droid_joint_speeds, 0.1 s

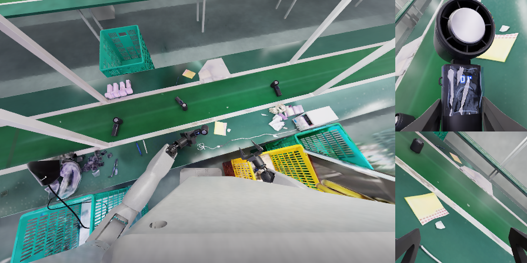R joints 30 -62 36 105 6 19 -38, 316 -274 198, 90 41 -15, 42 -69 60, 89. L joints -19 28 -23 -100 -24 -11 17, 409 69 165, 63 -70 -34, -74 -40 -54, 40. Torso joints -110. Base. Camera 162 58 918, 33 -1 -94, 0 -100 1

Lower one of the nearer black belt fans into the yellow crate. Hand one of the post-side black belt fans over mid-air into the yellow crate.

[-0.12, 0.04, 0.13, 0.03, 0.70, -0.33, 0.07, 0.00, 0.30, 0.06, -0.26, 0.05, -0.35, -0.06, 0.24, 1.00, 0.000, 0.000, 0.000, 0.00]
